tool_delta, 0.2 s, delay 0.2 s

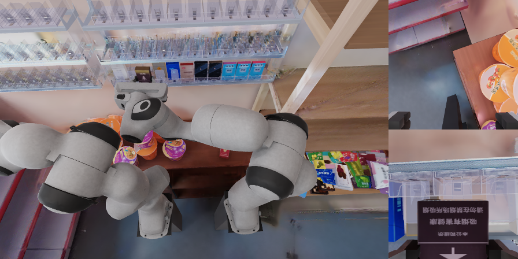R -216 559 585, 2 0 100, -100 -3 2, 51. L -704 759 335, 0 100 0, 31 0 95, 78. Camera 1104, -2 85 52, 100 2 0

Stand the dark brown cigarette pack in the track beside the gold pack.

R498506505499498497498 L500500500
